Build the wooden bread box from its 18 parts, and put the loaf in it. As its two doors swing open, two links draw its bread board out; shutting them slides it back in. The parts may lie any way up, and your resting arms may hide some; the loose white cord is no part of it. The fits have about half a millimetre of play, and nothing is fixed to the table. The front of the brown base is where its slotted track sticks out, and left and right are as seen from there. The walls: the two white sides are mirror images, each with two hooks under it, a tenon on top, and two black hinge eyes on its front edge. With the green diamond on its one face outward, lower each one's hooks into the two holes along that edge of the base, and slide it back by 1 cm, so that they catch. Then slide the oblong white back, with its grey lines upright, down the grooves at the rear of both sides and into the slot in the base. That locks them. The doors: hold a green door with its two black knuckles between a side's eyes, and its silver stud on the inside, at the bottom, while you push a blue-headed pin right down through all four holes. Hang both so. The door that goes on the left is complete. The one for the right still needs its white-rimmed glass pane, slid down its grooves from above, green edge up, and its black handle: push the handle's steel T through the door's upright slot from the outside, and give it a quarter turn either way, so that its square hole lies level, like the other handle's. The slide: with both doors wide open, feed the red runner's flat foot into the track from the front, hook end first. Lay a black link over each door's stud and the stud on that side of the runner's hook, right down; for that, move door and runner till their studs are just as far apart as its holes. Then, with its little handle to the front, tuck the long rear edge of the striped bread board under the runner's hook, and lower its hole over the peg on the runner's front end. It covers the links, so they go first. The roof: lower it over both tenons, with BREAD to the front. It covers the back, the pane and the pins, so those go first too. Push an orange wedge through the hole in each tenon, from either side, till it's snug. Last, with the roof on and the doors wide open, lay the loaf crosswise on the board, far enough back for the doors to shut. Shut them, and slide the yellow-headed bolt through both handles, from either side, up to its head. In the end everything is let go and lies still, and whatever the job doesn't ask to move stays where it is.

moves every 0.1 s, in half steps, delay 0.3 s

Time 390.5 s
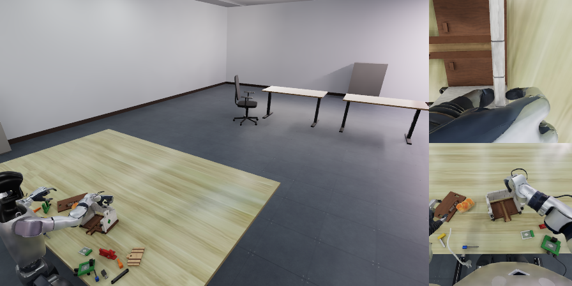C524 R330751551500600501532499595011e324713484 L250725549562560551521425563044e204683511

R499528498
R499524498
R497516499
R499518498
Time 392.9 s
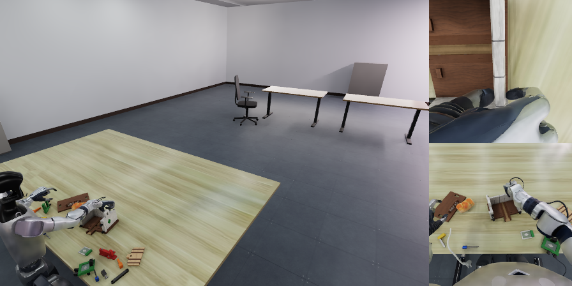C524 R330760551501600502531498595012e319716485 L250725549562560551521425563044e204683511

hold
hold
hold
hold
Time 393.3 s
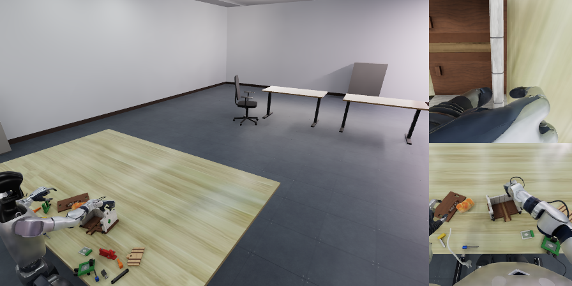C524 R331760552502600502530498595019e319715485 L250725549562560551521425563044e204683511

hold
hold
hold
hold
hold
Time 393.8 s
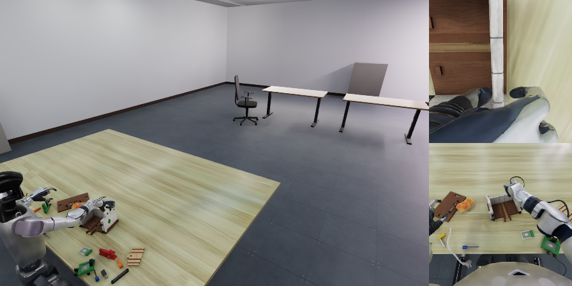C524 R331760552501600501530498595019e319715485 L250725549562560551521425563044e204683511

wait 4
R499482498
R499464498500502500500
R497448499
R496444498503502498500
R507440477511504498523
R514436458521506499523
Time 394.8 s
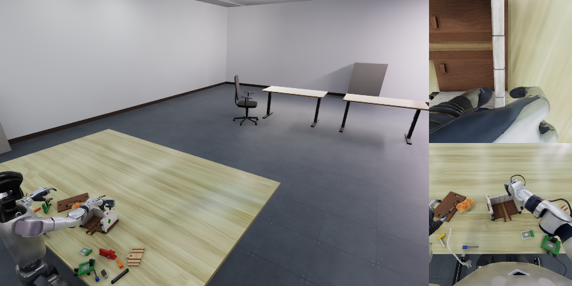C524 R330755551501600500531499595019e323714484 L250725549562560551521425563044e204683511

R520426435531508499513
R516414425536508501500
R521408418539510499500
R520408416542510499500
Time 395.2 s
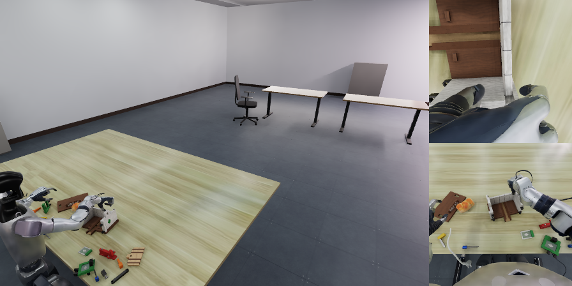C524 R333748545502600505534494594039e330714478 L250725549562560551521425563044e204683511

R521420422540510500500
R521428429538508500500
R521438437537508498500
R525444434536510496500
